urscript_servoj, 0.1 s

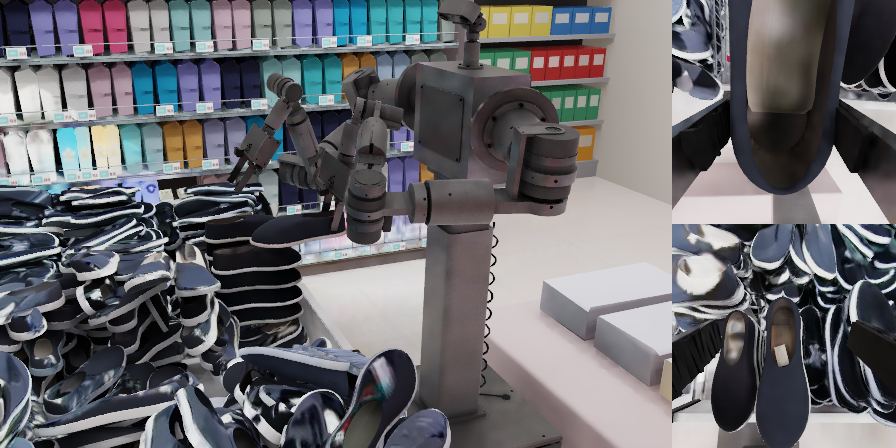R joints 156 -99 -100 -86 -20 122 13, 569 -162 515, 58 0 -82, 0 -100 0, 90. L joints 1 86 -9 -101 -79 107 -116, 382 94 466, 23 -8 -97, 7 -99 10, 57. Camera 943 1675 1068, -32 -88 -34, -94 34 0
servoj([2.7227, -1.7318, -1.7467, -1.4987, -0.3577, 2.1322, 0.2300]) # right
rq_move(15) # right
servoj([0.0228, 1.5084, -0.1585, -1.7680, -1.3833, 1.8651, -2.0327]) # left
rq_move(104) # left

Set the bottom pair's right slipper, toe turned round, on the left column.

servoj([2.7116, -1.7300, -1.7400, -1.5256, -0.3139, 2.1353, 0.1782]) # right
rq_move(16) # right
servoj([0.0212, 1.5019, -0.1559, -1.7428, -1.3768, 1.8374, -1.9247]) # left
rq_move(212) # left
